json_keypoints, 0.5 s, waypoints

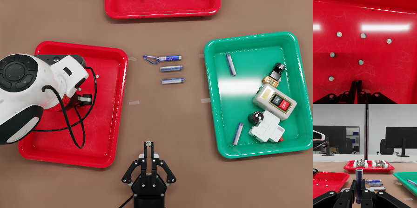R 307 15 110, 100 -1 0, -1 -100 0, 13. L 430 222 18, 0 0 -100, -2 -100 0, 8. Camera 307 -18 865, 14 2 -99, -2 -100 -2
{"right": {"points": [186.5, 16.0, 110.3, 306.7, 30.9, 109.8, 306.3, -1.7, 109.9]}, "left": {"points": [430.0, 222.5, 138.5, 429.5, 208.1, 18.5, 430.0, 236.2, 18.4]}}

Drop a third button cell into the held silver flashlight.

{"right": {"points": [186.6, 16.2, 110.3, 306.7, 24.8, 109.7, 306.5, 4.8, 109.8]}, "left": {"points": [357.7, 111.0, 273.6, 357.2, 99.6, 153.6, 357.4, 122.1, 153.5]}}
